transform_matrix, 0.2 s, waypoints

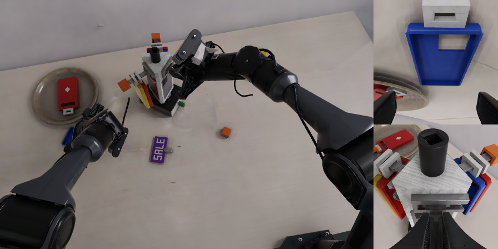R 503 -44 179, 50 61 -62, 77 -63 0, 12. L 438 251 52, 34 53 -78, -85 53 -1, 79. Camera 116 11 764, 37 -8 -92, -21 -98 0
right matrix: 0.393 0.774 0.496 0.503 0.480 -0.633 0.608 -0.044 0.784 -0.001 -0.621 0.179; gripper: 0.012
left matrix: -0.407 -0.849 0.337 0.438 -0.663 0.528 0.531 0.251 -0.629 -0.007 -0.778 0.052; gripper: 0.079

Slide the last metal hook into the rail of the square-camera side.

right matrix: 0.393 0.774 0.496 0.503 0.480 -0.633 0.608 -0.044 0.784 -0.001 -0.620 0.179; gripper: 0.000
left matrix: -0.390 -0.863 0.323 0.434 -0.656 0.506 0.561 0.256 -0.647 0.007 -0.763 0.056; gripper: 0.080
